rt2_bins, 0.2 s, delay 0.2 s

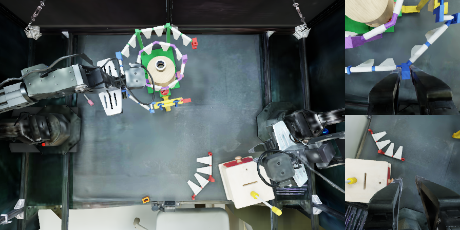R -86 -235 300, -17 49 -85, 94 34 1, 19. L 110 145 226, 5 -26 -96, -98 -18 0, 12. Camera -20 6 857, 9 -2 -100, -1 -100 2

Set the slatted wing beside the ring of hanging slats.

0 128 128 128 128 128 128 173 125 128 128 127 128 127 255
